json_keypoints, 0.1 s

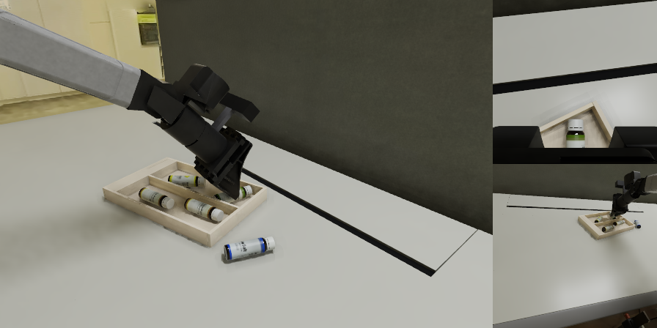R 638 -35 25, 67 -11 -74, -16 -99 0, 20. Camera 308 -485 349, 57 70 -43, 77 -64 -1
{"arm": {"points": [557.5, -22.2, 113.6, 640.8, -15.4, 25.1, 634.4, -55.2, 25.2]}}

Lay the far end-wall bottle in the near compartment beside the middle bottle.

{"arm": {"points": [554.4, -21.6, 146.7, 636.5, -20.4, 58.0, 631.8, -49.1, 58.0]}}
